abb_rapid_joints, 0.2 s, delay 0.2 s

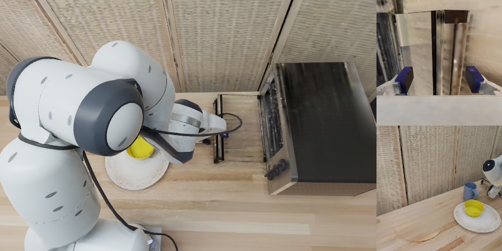R joints -8 22 -22 -142 -99 149 112, 369 -286 58, 1 -70 -72, -1 72 -70, 78. Camera -1 -250 919, 44 7 -89, 3 -100 -6
MoveAbsJ [-7.7,22.2,-21.8,-141.8,-98.9,148.7,112.4], vmax, fine, tool0;
g_MoveTo 77.9;

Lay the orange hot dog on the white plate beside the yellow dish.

MoveAbsJ [-8.3,23.7,-21.4,-140.5,-97.8,149.2,111.6], vmax, fine, tool0;
g_MoveTo 77.5;
